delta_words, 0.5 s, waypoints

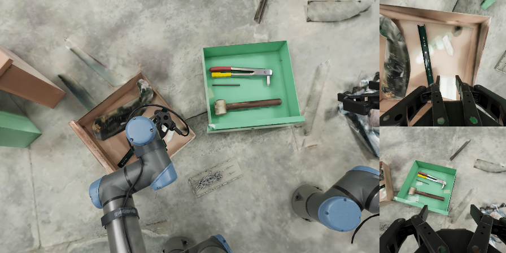R 441 594 181, -18 86 47, 93 -1 36, 87. L -140 883 64, -4 100 -2, 74 1 -67, 35. Camera 1027, 0 99 14, 100 0 0

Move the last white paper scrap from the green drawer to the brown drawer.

L right 1 down 108 near 3 tipaway 0 close 35
